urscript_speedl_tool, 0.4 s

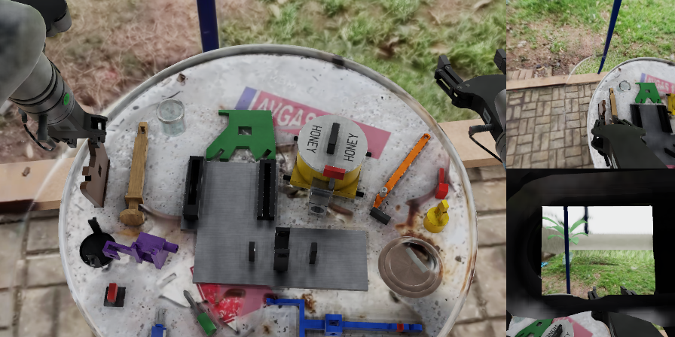R 273 592 501, -12 25 96, 99 -2 13, 66. L -235 714 470, 0 96 27, 100 0 -1, 26. Camera 846, 0 86 51, 100 0 0

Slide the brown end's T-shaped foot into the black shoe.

speedl(in_tool([0.000, 0.000, 0.000, 0.00, 0.00, 0.00]), a=5) # right
rq_move(0) # right
speedl(in_tool([0.013, 0.000, 0.054, 0.00, 0.00, 0.00]), a=5) # left
rq_move(157) # left
